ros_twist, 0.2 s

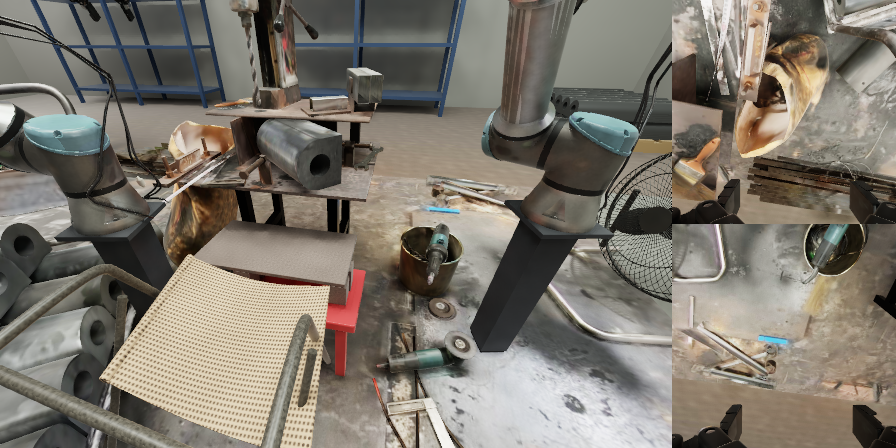R 372 -603 435, 50 -1 -87, 2 100 0, 88. L 371 604 421, 48 0 -88, -1 100 -1, 87. Camera -557 5 368, 83 -1 -56, -1 -100 0

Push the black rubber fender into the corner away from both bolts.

right_twist: {linear: {x: 0.000, y: 0.000, z: 0.000}, angular: {x: 0.00, y: 0.00, z: 0.00}}
right_gripper: {position: 0.088}
left_twist: {linear: {x: -0.004, y: -0.028, z: -0.011}, angular: {x: 0.00, y: 0.00, z: 0.00}}
left_gripper: {position: 0.070}
